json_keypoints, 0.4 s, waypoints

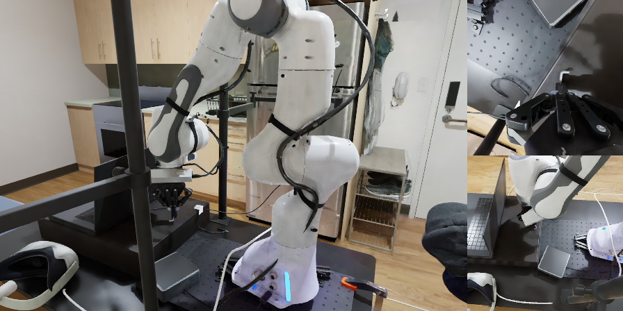R 409 -53 107, -2 1 -100, 87 49 -2, 3. Camera -149 623 574, 43 -85 -30, -89 -45 0
{"arm": {"points": [411.0, -54.0, 226.9, 398.4, -58.8, 107.1, 418.6, -47.6, 106.7]}}

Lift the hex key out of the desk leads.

{"arm": {"points": [418.0, -56.2, 221.1, 409.0, -60.4, 101.1, 426.5, -50.7, 101.1]}}
